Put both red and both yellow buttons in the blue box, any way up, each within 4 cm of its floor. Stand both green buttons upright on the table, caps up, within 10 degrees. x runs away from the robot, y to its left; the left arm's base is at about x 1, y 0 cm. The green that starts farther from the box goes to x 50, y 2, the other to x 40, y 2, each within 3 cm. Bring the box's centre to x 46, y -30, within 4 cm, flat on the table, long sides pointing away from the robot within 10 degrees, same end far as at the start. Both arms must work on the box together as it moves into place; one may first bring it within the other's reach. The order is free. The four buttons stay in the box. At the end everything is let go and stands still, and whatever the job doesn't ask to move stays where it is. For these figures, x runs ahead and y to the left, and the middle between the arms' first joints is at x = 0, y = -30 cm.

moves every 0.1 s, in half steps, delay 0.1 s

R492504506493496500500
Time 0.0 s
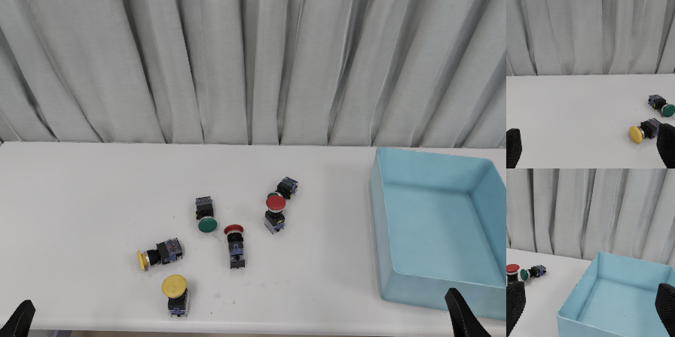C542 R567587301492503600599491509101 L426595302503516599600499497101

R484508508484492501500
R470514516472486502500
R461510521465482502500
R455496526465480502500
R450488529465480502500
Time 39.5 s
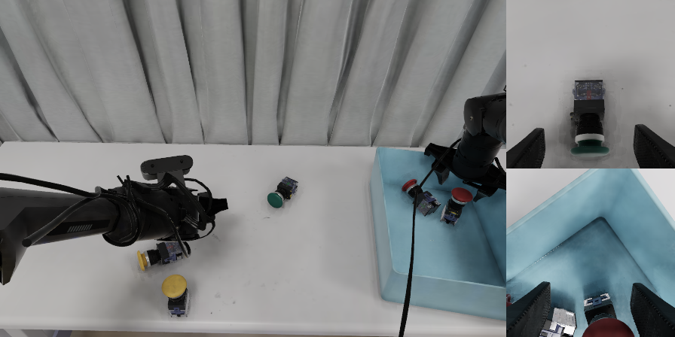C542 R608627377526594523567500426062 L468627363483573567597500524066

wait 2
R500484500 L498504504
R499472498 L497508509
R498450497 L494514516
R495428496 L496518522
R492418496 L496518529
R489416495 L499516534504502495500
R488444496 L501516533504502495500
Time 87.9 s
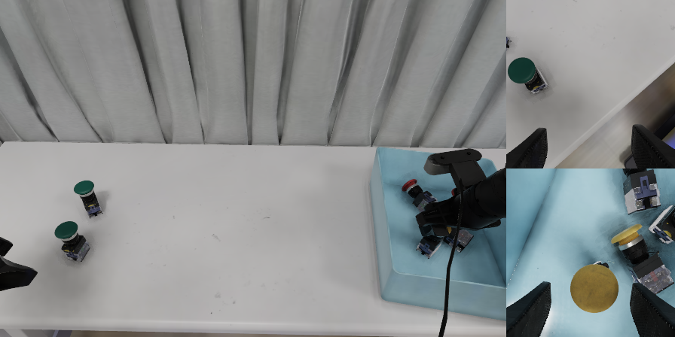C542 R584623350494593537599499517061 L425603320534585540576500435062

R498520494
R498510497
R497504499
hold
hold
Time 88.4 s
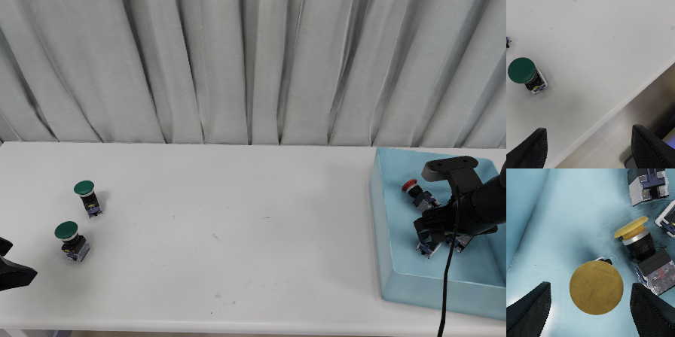C542 R584626349494594535599500517061 L425603320534585540576500435062

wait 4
L516500502502504499500
L533500502502506499500
L557500502502510499500
L574496506502512499500
L582494507504512499500
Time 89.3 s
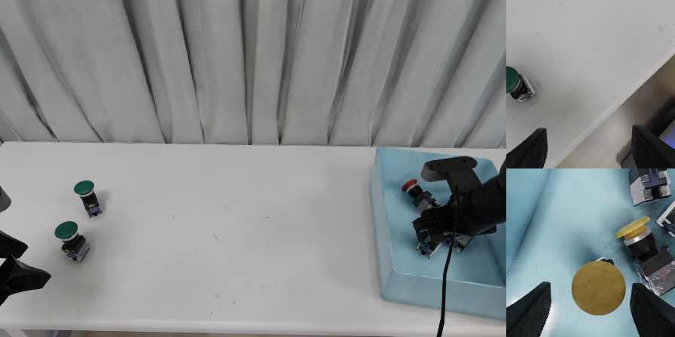C542 R584626349494594535599500516061 L433604319538585536572498430062

L583492509506512501500
L581492508508512502500
L581492508508512502500
L580492511508512502500
L581492513507512500500
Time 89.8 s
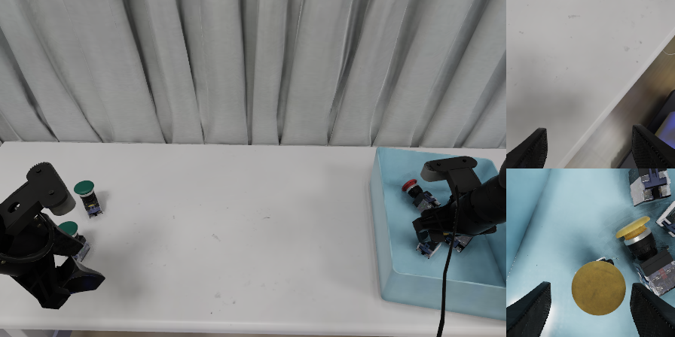C542 R584626349494594535599500516061 L449604319541585533564498423062

L582492517507512500500
L582488522510512500500
L582486522510512500500
L583486523512512499500
L583484523512512499500
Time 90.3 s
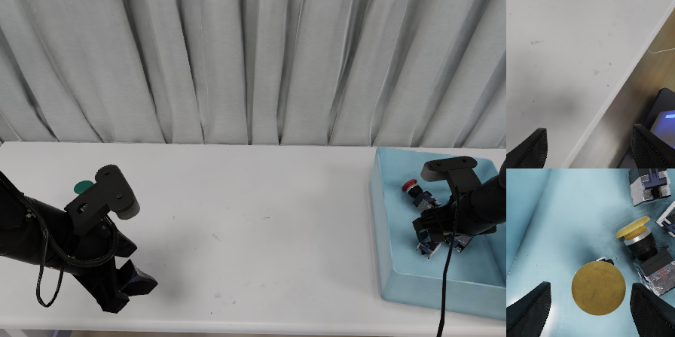C542 R584626349494594535599500516061 L468605318545585526554497416062

L586482524513512498500
L586480524513512498500
L586480524515512497500
L588478523515512497500
L589476524517514496500
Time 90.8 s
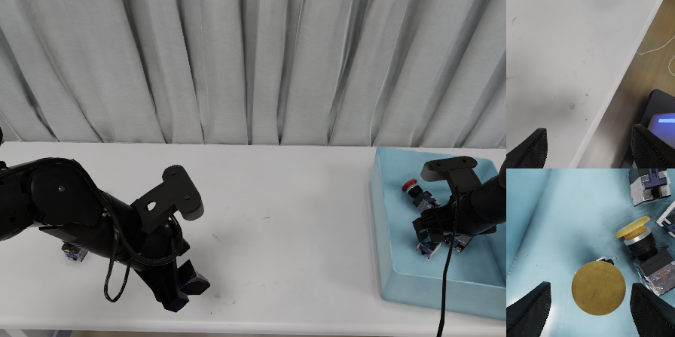C542 R584626349494594535599500516061 L484606319547586521546497411062

R501484497 L589474524517514496500
R502468496 L592472525517514496500
R511444495 L591470523517512493500
R521420498 L592468522517514493500
R542416505503504501500 L592466522517514493495
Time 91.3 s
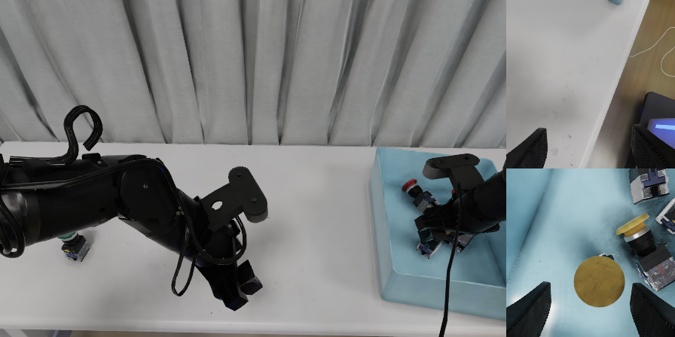C542 R584623348494594533599501517061 L501608320548586516536498407062

R556422508503508501500 L592462522517514493495
R564438509503510501500 L593462519516514492500
R564450509503510501500 L592460515516516492500
R554464509503508501500 L577458513516516492500
R543476507501508502500 L564454512516516492500
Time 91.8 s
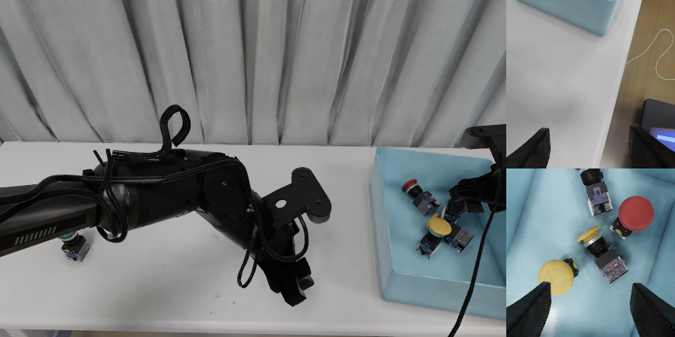C542 R597610351496593536600501509061 L521610322550586512525499403058

R536484507501508504500 L551452511515516490495
R533484509501508504500 L547448512515516490495
R533482509502510503500 L544446511517518489500
R530482509502510503500 L544444509515518487500
R532482508503510505500 L543444507515518487500
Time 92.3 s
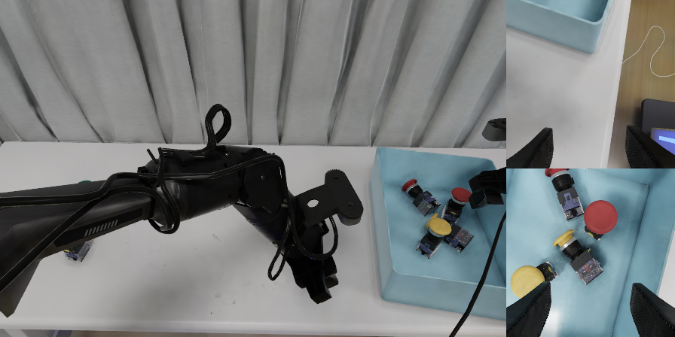C542 R603609352497593536600502504061 L528611323551586507515499401054

R533482509503512505500 L545442506515516487500
R533482509503512505493 L545442506515516487495
R533482509503512505493 L545440506515516487495
R533482509505512504494 L545438506514518485500
R533482509505512504500 L545438506514518485500
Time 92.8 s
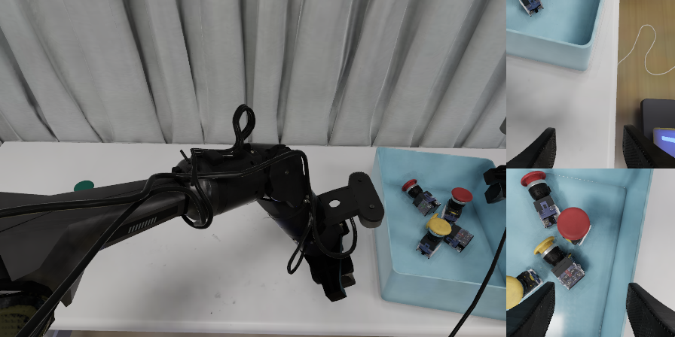C542 R610609354499593537600503497054 L535613323552585502504500400049

R532482512505512504500 L544436504514518485500
R532480512505514504500 L546436503514516485500
R532482512503514505494 L544436501514516485500
R532482512503512505494 L544436501514516485500
R522482507505508504500 L533432502513512487500
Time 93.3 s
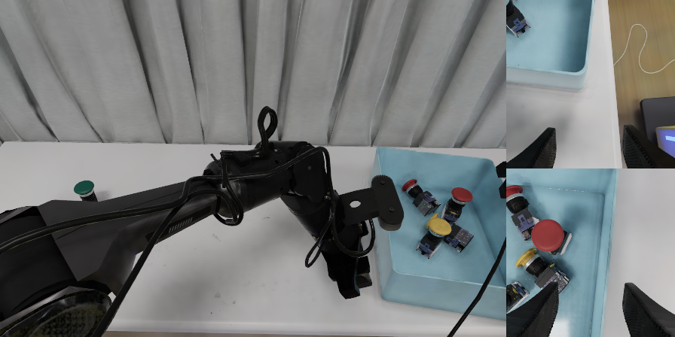C542 R617609356501592538599504488048 L543615324553585497493501400049

R521484505504508502500 L530430501513510487500
R519484507504506502500 L529430500512510485500
R518484509505508504500 L530430501513510484500
R514484507504506502500 L524428500513508484500
R509486506504504502500 L522430500513506484500
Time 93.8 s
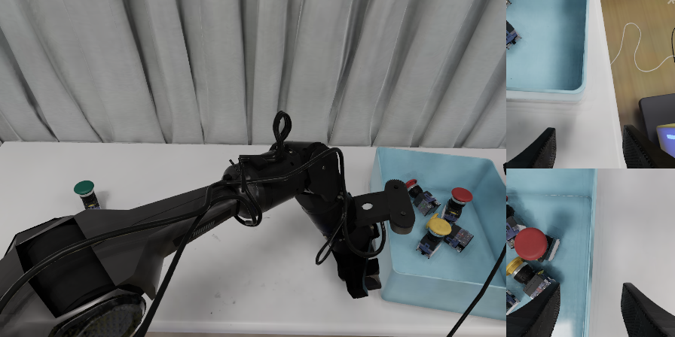C542 R621609357501592538599505484047 L547617324553585493486500401049

R507490507506504501500 L523430499513506484500
R507492507506504501500 L524432500513506484500
R508492509506506501500 L524432500513506484500
R510488508506506501500 L520426501512504485500
R507484507506504501500 L517422500512504485500
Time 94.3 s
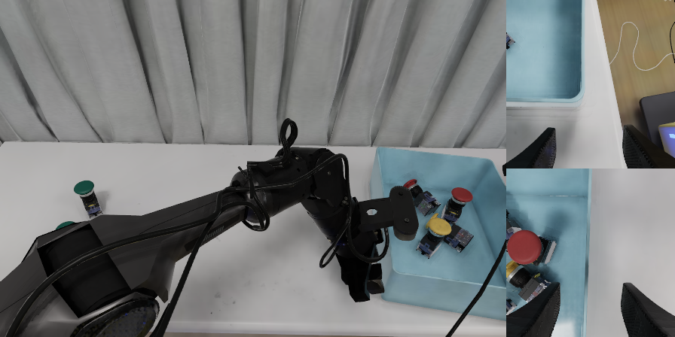C542 R621612358501593537598506482047 L549620324553585491483501401049

R506480505507502500500 L514418500513502484500
R506478505507502500500 L513416501513502484500
R506478505507502500500 L513418501513500484500
R504478507507502500500 L513418501513500484500
R503478505506502498500 L513424501512500485500
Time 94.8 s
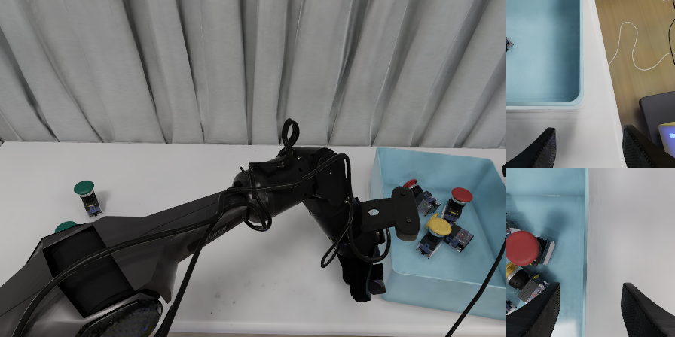C542 R622612358501593538598507481047 L549618323553584491482501402049

R503480505 L509442503508500487500
R502484503 L506466505504500492500
R501488502 L503484505
R500492500 L502494506
L501498504
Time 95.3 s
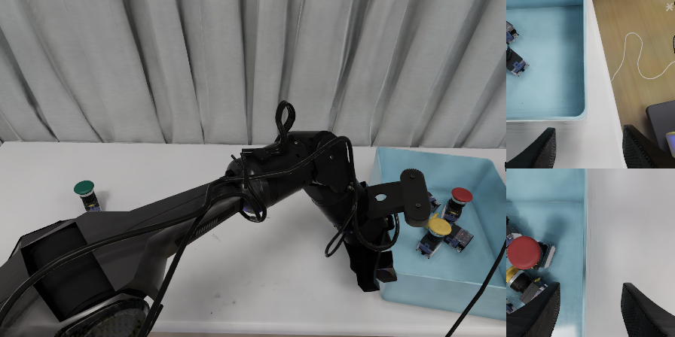C542 R622610358502592540598506481047 L551610323558581494481506402049

L501498504
hold
hold
hold
hold
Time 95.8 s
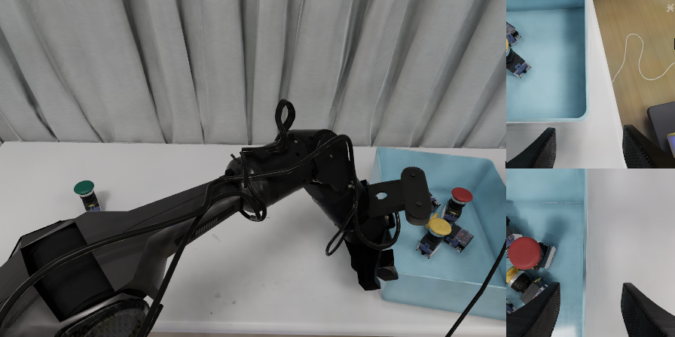C542 R622610358502592540598506481047 L551609324558581494481507402049

hold
R498510504
R494518509
R491528511
R488540511
R488550511
R490556510495500503500
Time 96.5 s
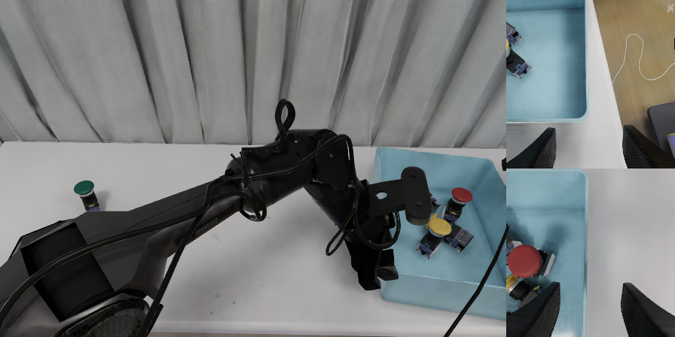C542 R622611361503591542598505481047 L551609324558581494481507402049

R490556510496500505500
R491554508
R491554508
R491554508
R491542504496498501460
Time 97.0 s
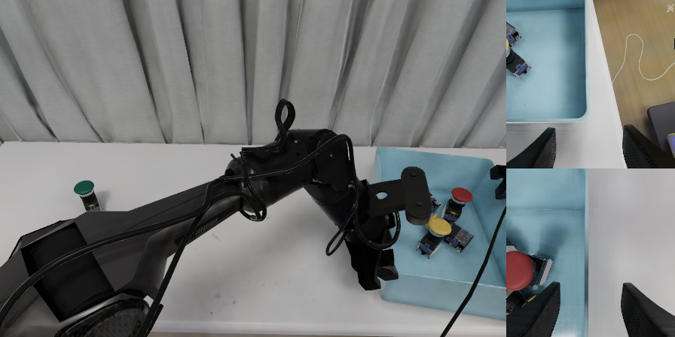C542 R622618363503591542598507479047 L551609324558581494481507402049

R490532500496498501460
R491522497496498501469
R492520496496498501489
R496520493
R497520495
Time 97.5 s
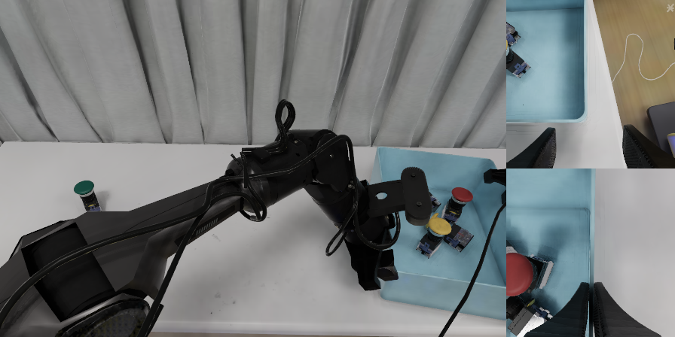C542 R621620364503591542598506480003 L551610324558581494481507402049

R497518495
R489516495
R485514496
R477512499497498502497
R470510499
R460510498495498503497
R452510501495496503497
R458510499494494502497
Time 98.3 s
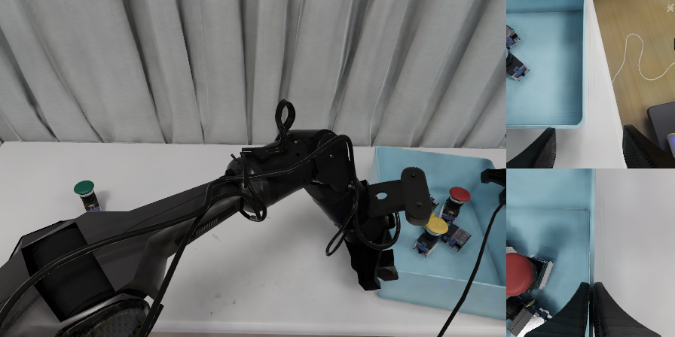C542 R619620364503590543598506479003 L551610324558581494481507402049

R460510498494494502497
R462512497494494502497
R460512498494494502497
R463512496494494502497
R465514495494492502497
